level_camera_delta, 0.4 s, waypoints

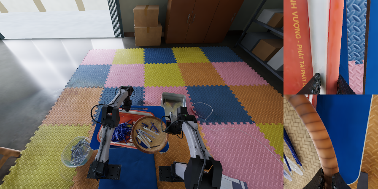R 156 745 282, -39 91 15, 92 40 -1, 9. L -146 839 511, -5 99 -11, 15 12 98, 20. Camera 862, -2 77 64, 100 2 0

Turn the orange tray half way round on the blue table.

R495493497503504502491 L505490519512477495480
